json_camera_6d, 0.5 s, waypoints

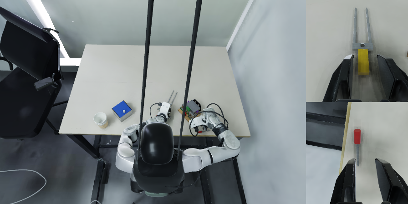R 299 145 1036, 8 50 86, -21 -84 50, 22. L 98 34 1140, 37 -47 80, 91 35 -21, 29. Camera 1019, 2 -51 -86
{"right": {"position": [0.299, 0.145, 1.036], "rotation": [-0.975, 0.221, -0.032, -0.206, -0.838, 0.505], "gripper": 0.022}, "left": {"position": [0.098, 0.034, 1.140], "rotation": [0.185, -0.806, -0.562, 0.912, 0.353, -0.207], "gripper": 0.029}}

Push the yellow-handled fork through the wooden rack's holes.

{"right": {"position": [0.284, 0.152, 1.030], "rotation": [-0.977, 0.210, -0.034, -0.198, -0.838, 0.509], "gripper": 0.023}, "left": {"position": [0.095, 0.037, 1.151], "rotation": [0.196, -0.798, -0.569, 0.912, 0.362, -0.194], "gripper": 0.030}}
